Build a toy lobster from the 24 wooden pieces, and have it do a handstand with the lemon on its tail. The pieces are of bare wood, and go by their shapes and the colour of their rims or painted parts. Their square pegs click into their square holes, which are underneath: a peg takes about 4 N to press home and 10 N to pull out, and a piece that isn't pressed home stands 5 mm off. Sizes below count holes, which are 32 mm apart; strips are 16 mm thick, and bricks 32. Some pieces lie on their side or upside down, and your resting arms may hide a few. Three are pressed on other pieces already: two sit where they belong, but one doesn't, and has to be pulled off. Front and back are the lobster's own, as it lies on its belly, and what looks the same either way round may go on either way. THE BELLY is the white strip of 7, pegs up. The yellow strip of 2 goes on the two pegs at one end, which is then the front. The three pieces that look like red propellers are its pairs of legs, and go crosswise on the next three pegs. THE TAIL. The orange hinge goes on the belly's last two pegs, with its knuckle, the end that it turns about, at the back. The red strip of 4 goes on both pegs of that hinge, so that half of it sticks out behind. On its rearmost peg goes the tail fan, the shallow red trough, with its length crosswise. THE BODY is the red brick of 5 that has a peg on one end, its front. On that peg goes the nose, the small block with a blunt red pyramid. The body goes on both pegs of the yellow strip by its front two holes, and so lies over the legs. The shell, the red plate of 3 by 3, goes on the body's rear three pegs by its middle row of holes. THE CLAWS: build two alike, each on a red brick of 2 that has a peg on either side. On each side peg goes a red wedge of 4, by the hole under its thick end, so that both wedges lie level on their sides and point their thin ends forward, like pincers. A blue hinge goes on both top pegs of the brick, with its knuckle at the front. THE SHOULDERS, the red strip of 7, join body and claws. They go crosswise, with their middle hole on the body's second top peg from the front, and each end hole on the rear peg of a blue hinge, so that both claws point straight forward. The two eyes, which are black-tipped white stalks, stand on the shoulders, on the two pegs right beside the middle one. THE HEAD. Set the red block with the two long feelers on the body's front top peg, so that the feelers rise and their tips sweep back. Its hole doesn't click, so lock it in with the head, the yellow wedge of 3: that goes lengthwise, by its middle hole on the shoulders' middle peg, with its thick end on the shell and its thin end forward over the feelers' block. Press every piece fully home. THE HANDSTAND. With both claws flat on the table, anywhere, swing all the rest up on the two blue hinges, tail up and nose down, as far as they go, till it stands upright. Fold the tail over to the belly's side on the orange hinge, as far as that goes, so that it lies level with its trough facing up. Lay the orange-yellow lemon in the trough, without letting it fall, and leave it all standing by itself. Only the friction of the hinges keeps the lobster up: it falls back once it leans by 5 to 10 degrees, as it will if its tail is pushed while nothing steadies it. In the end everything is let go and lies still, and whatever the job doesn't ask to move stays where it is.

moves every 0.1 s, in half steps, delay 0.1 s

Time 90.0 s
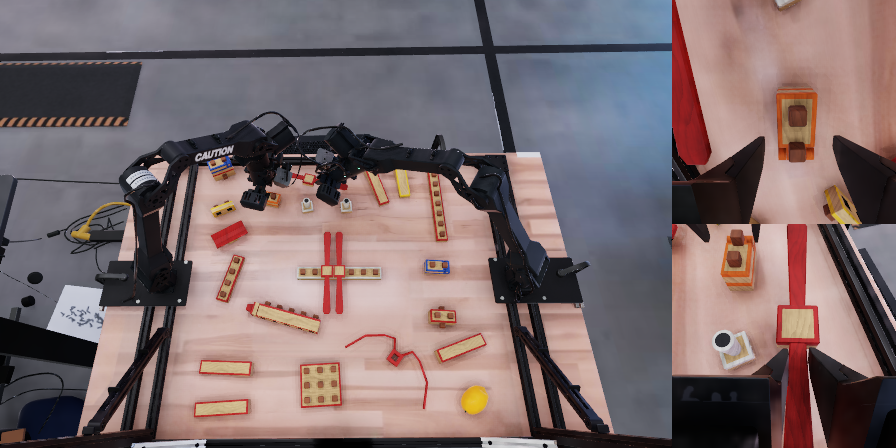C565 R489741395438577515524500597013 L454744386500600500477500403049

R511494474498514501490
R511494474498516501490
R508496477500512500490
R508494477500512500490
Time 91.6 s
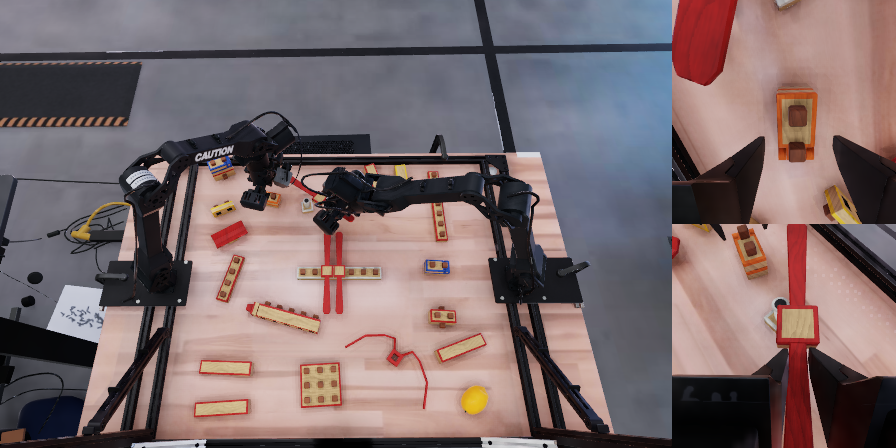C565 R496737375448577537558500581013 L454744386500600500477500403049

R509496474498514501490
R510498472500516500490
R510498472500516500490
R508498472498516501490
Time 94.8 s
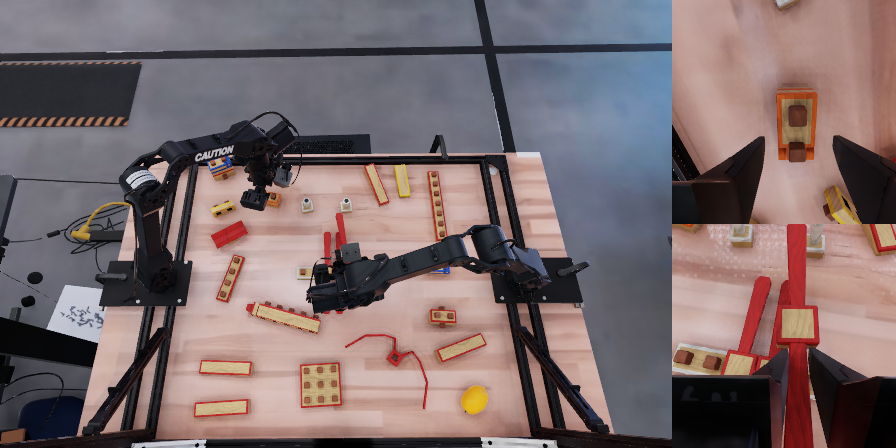C565 R510738334489577563598500517013 L454744386500600500477500403049

R506506479498512501490
R507504483498510501490
R505504484500508500490
R504504486500508500490
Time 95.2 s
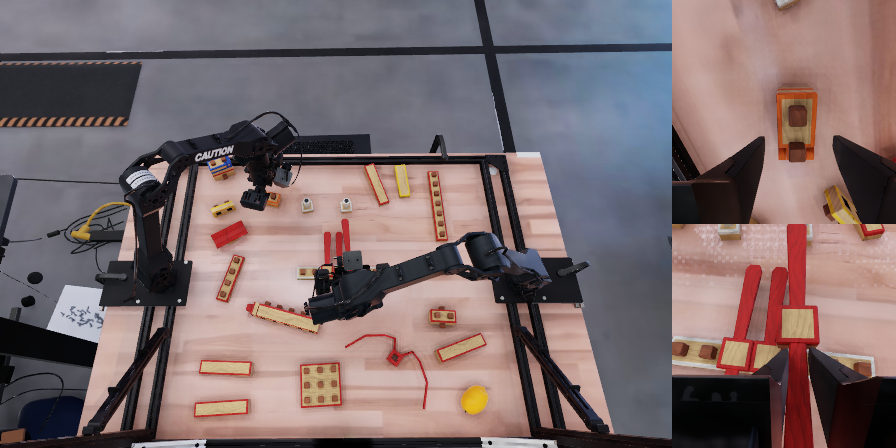C565 R511739330493577564599500510013 L454744386500600500477500403049

R504504486500508500490
R505504488500506500490
R502502493
R501506496
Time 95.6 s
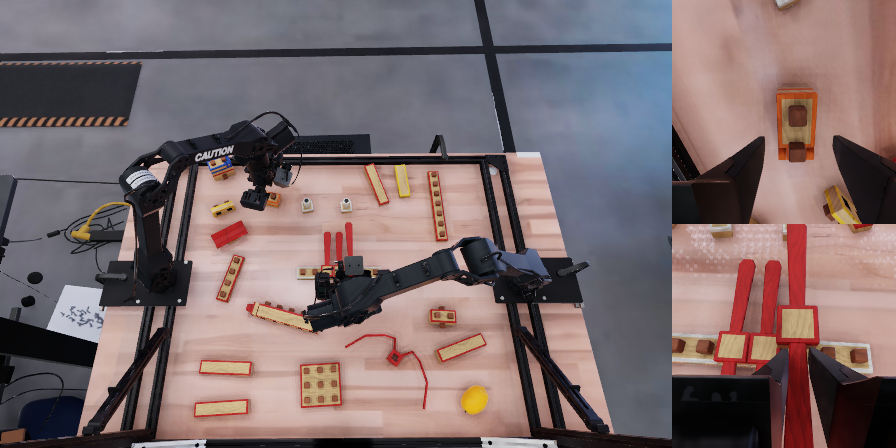C565 R512740328496576565600500506013 L454744386500600500477500403049

R501508498500504500490
R501510496
R501508496
R501508496
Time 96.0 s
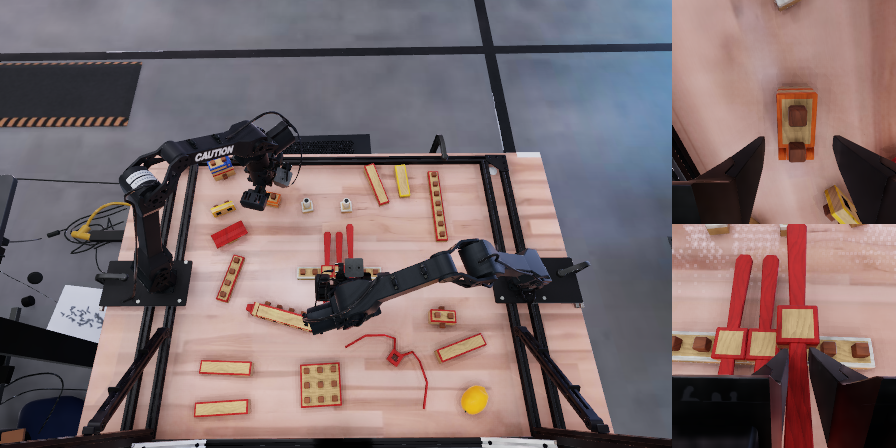C565 R513741327497576565600501504013 L454744386500600500477500403049

R501510496500502500490
R501510496
R503510495498502499490
R501506496
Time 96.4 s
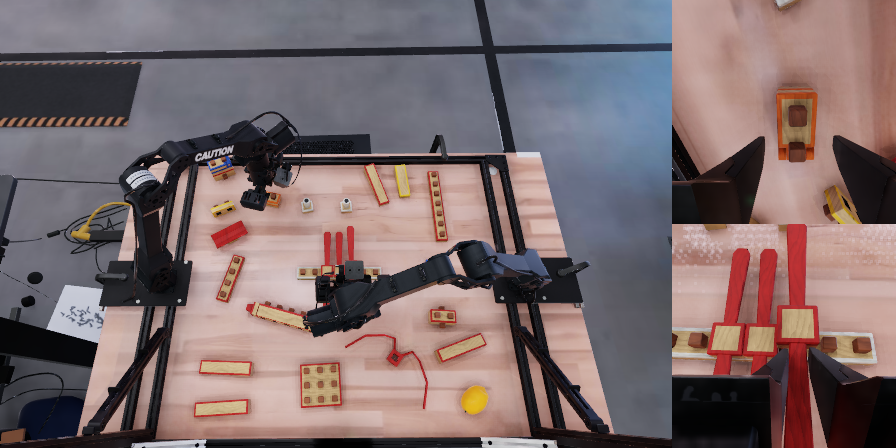C565 R513743327498576565600500503013 L454744386500600500477500403049

R499508498
R499510498
R499510498500502500490
R502506499
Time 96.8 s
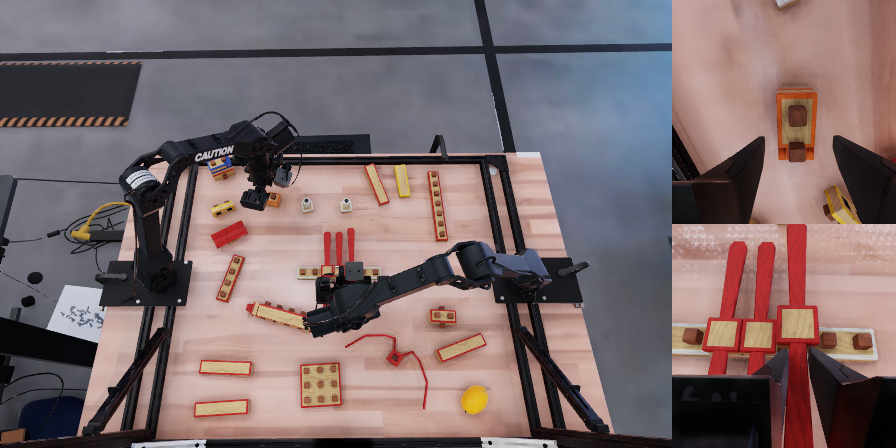C565 R513744326498577564600500503013 L454744386500600500477500403049

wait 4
R499500498
R499502498
R499506498
R499510498
R500508500
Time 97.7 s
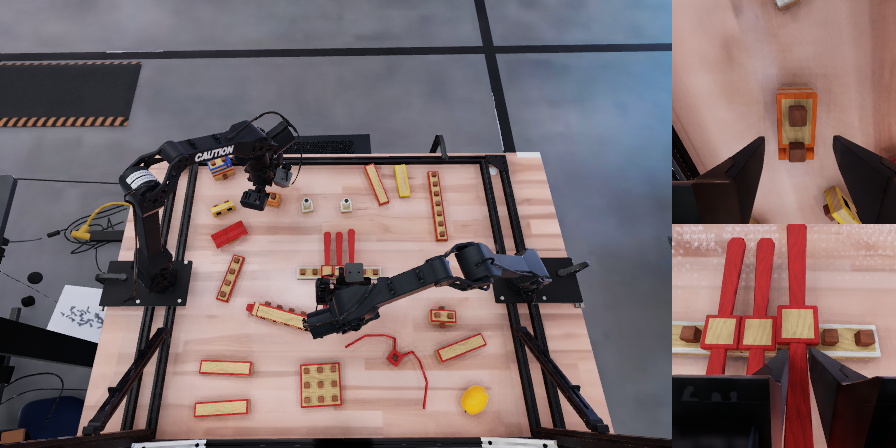C565 R513745326499577564600500502013 L454744386499600500477500403049

R500506500
R500506500
R500508500
R500508500
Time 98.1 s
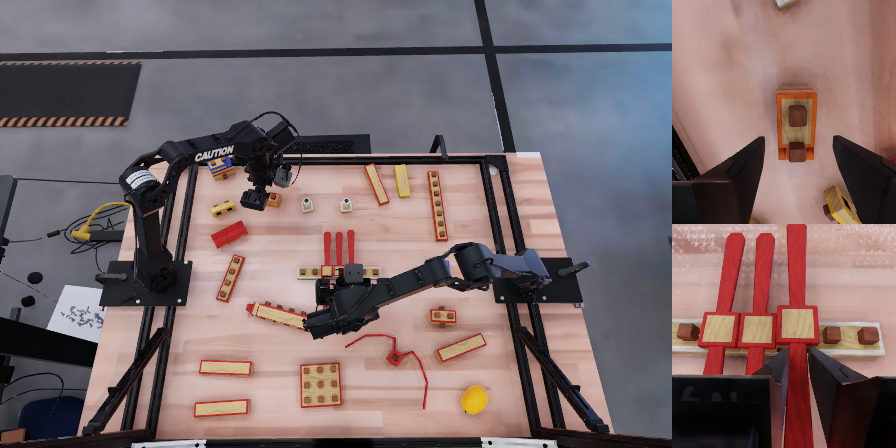C565 R513746326499577564600500502013 L454744386499600500477500403049

R500510500
R500510500
R500510500
R500510500
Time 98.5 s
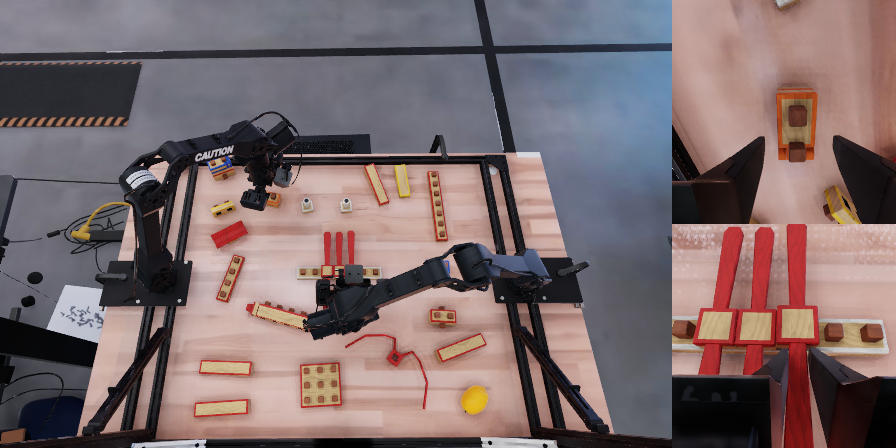C565 R513748326499577564600500502013 L454744386499600500477500403049

R500510500
R502512499
R502510499
R504512499499500496490
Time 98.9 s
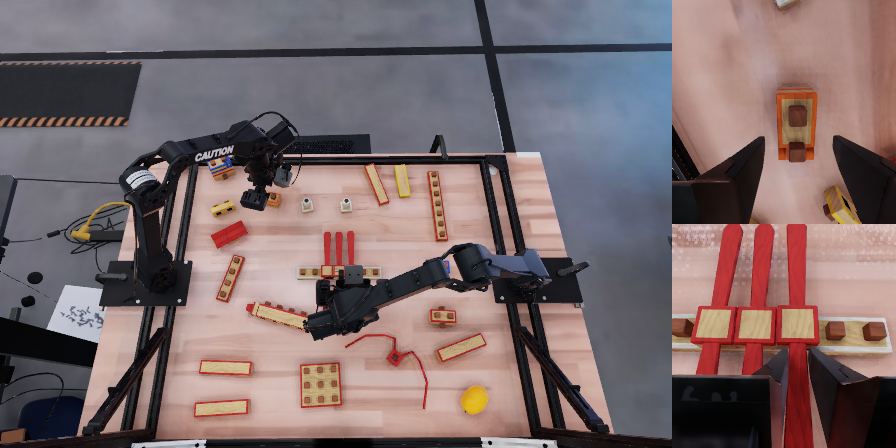C565 R513749326498576564600500502013 L454744386499600500477500403049

R503512497
R503514497
R503512497
R504510499
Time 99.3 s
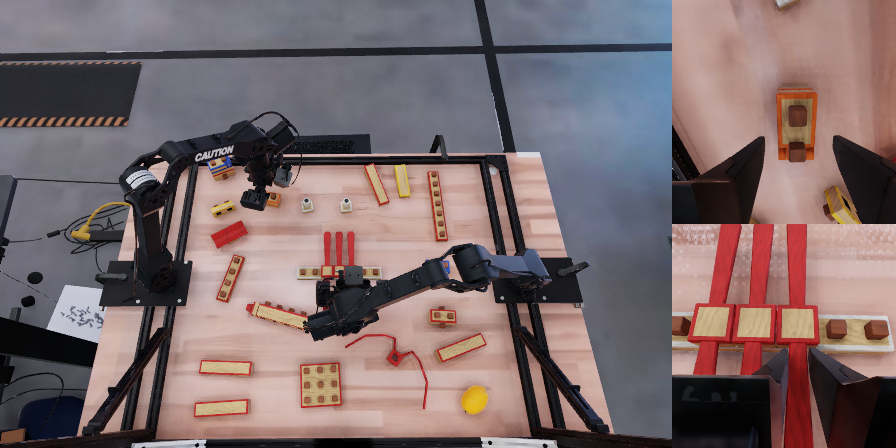C565 R513750326499576565600500502013 L454744386499600500477500403049

R500500500500500500490
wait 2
R502504499
R500500500500500500514
R501498502500500500513
R501498502500500500511
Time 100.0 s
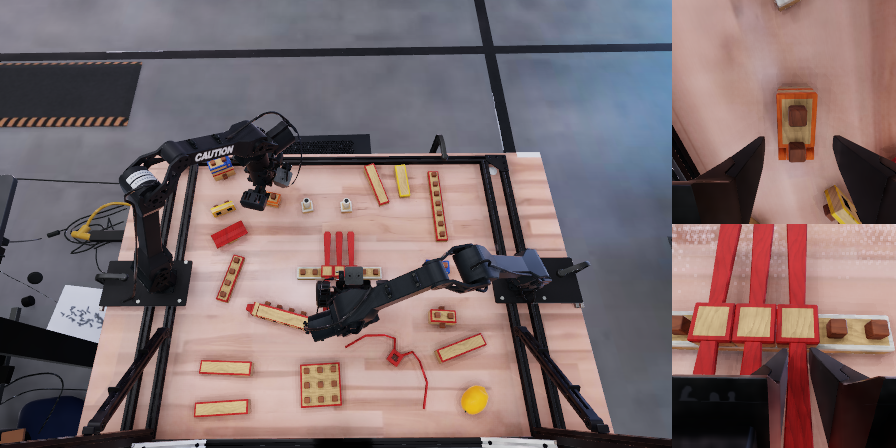C565 R513750326499576564600500502019 L454744386499600500477500403049

hold
hold
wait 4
R501480483
R503460463497500503500
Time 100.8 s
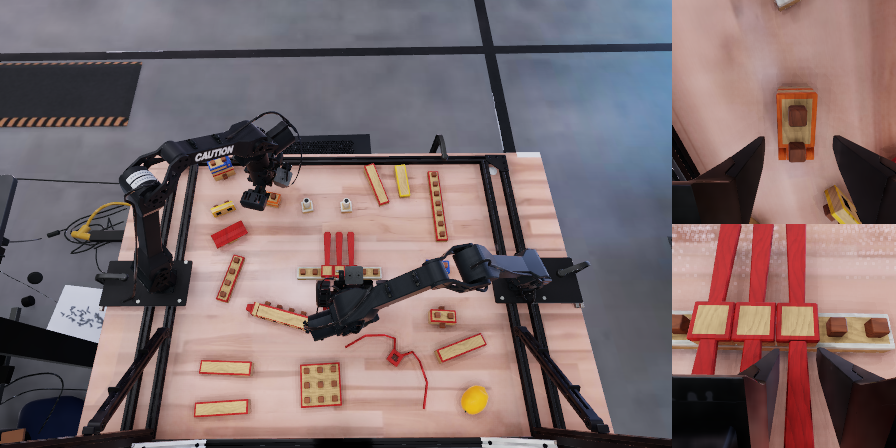C565 R513749325499577564600500502025 L454744386499600500477500403049

R511444455483496513500
R520444454473494521500
R521456464467492523500
R518464471467492523500
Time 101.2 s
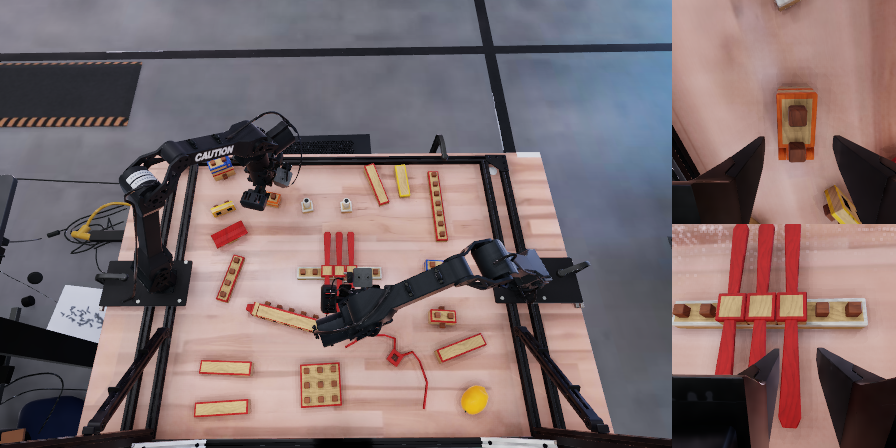C565 R515739317489583554599511503025 L454744386499600500477500403049

R522468475469492522500
R520468475470494524500
R520470475469494522500
R519468473467492523500
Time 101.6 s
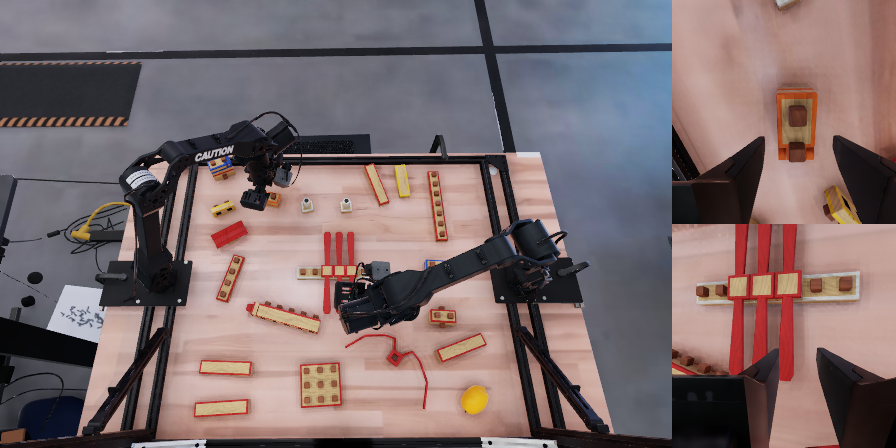C565 R519733312474590535596527503025 L454744386499600500477500403049

R520468475467492523500
R522466477470492524500
R522466475470492524500
R520466475469492522500
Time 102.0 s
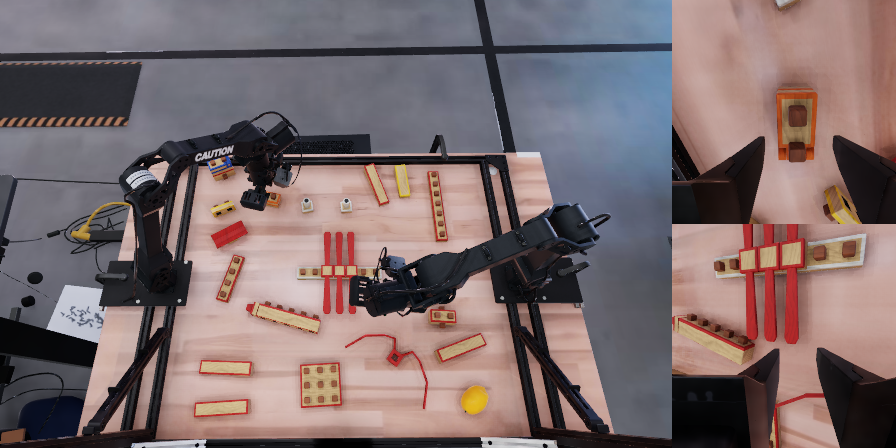C565 R523726307458590513590543500025 L454744386499600500477500403049

R520466475467492523500
R522466475469494522500
R520466477471494521500
R520468477471494521500
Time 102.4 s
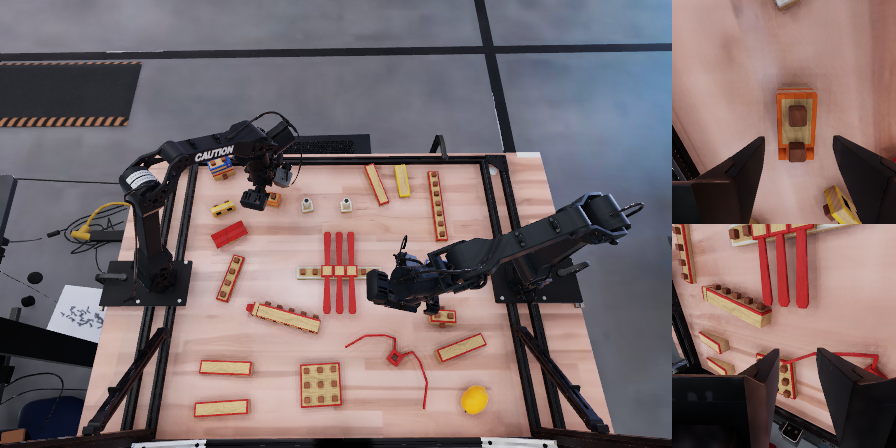C565 R527719302444582492583556493025 L454744386499600500477500403049

R511482488483496513500
R503494495495498504500
hold
hold
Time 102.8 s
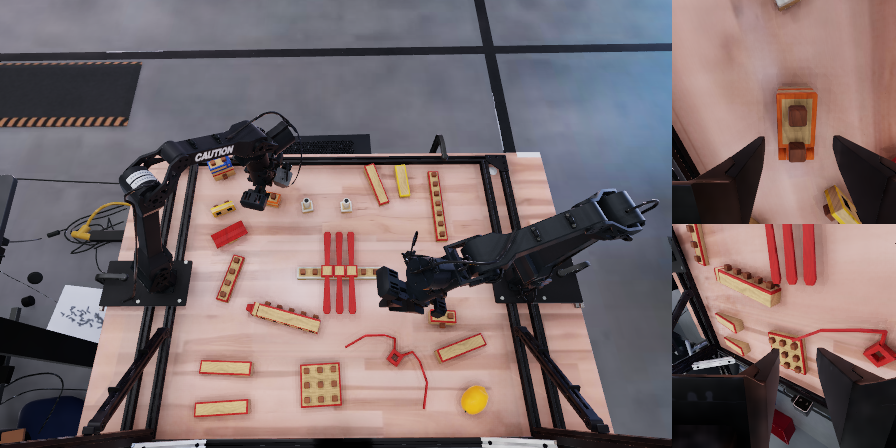C565 R529716300438577483579561488025 L454744386499600500477500403049

hold
hold
L500510500
L500520500
L500526500
